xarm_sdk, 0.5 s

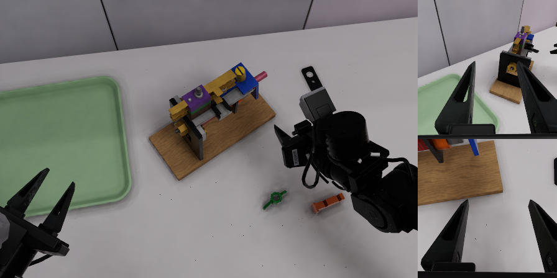R 385 -148 102, 79 28 -55, 32 -95 -3, 59. L 282 229 256, 82 -58 0, -58 -82 0, 40. Camera 71 47 912, 36 -5 -93, -14 -99 0
right.set_servo_cartesian([384.9, -148.2, 101.7, -176.6, -56.6, 15.8])
right.set_gripper_position(544)
left.set_servo_cartesian([282.4, 228.9, 255.5, 57.8, -89.7, 86.8])
left.set_gripper_position(365)

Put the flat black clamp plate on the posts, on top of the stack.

right.set_servo_cartesian([420.5, -197.7, 84.6, -177.8, -44.9, 12.9])
right.set_gripper_position(547)
left.set_servo_cartesian([282.6, 228.7, 255.5, 49.9, -89.7, 94.7])
left.set_gripper_position(370)
